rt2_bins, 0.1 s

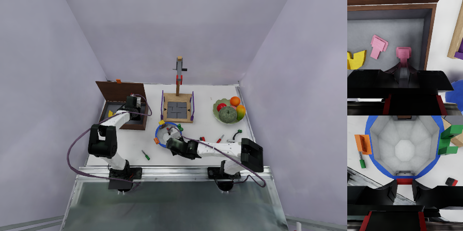R 147 -5 91, 55 32 -77, 50 -87 -1, 44. L 371 268 62, 52 -1 -86, -6 -100 -2, 19. Camera -132 25 973, 50 -2 -87, -1 -100 2

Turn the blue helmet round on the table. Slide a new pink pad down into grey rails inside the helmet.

0 128 128 128 128 128 128 255 128 128 128 128 128 128 255
